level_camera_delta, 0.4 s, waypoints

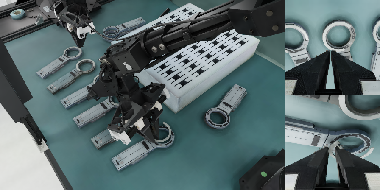R 18 482 275, 35 90 -27, 61 0 79, 6. L -182 430 548, 4 100 -5, 60 -7 -80, 0. Camera 510, -1 77 64, 100 1 0

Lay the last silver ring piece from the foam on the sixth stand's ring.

R504503496499500499494 L500500500
